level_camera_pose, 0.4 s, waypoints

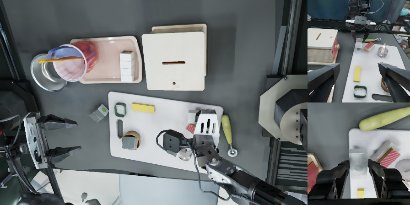R 0 662 -381, -20 98 -1, 0 -1 -100, 36. L -325 500 -384, 96 28 3, 6 -8 -99, 61. Camera 714, -19 87 -45, 98 22 0
R500666155480598499500499400036 L419625154596528503506492401061

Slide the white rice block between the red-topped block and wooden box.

R500667156482598500497500400025
